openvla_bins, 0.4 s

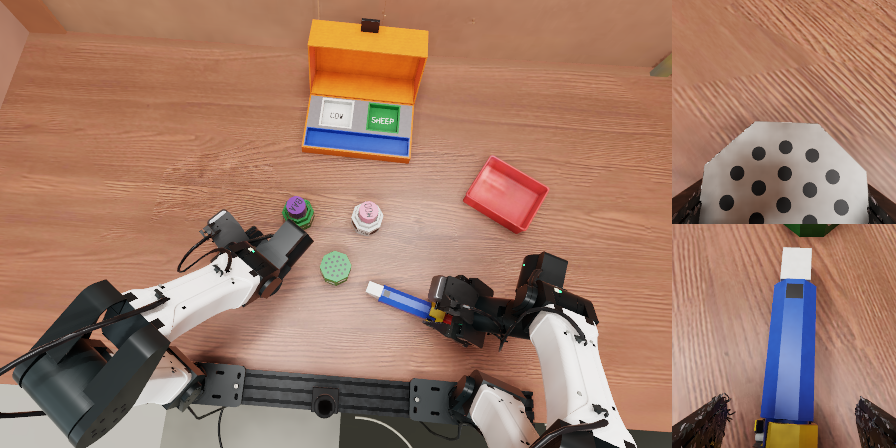R 178 150 741, -66 3 75, 32 -89 32, 62. L -199 46 811, -46 -23 86, 74 -64 23, 57. Camera 814, 1 -32 -95

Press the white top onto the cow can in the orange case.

128 128 128 128 128 128 166 132 124 116 131 132 131 135
